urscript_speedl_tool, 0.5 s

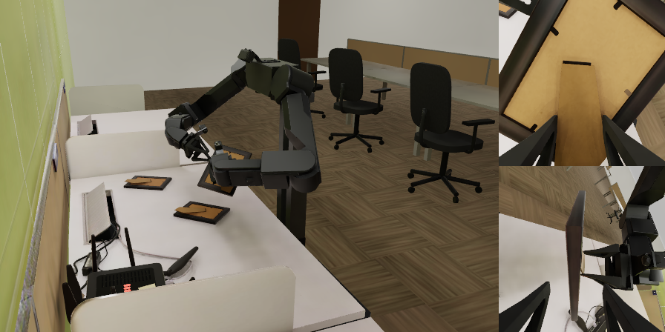R -161 552 1637, 82 30 -48, -8 -78 -62, 53. L -86 602 1535, 4 60 80, 98 -20 10, 46. Base. Camera 839, 0 34 94, 100 0 0

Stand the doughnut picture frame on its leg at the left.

speedl(in_tool([-0.003, 0.006, 0.047, 0.00, 0.02, -0.01]), a=5) # right
rq_move(117) # right
speedl(in_tool([0.000, 0.000, 0.000, 0.00, 0.00, 0.00]), a=5) # left
rq_move(185) # left
set_base([0.000, 0.000, 0.000])
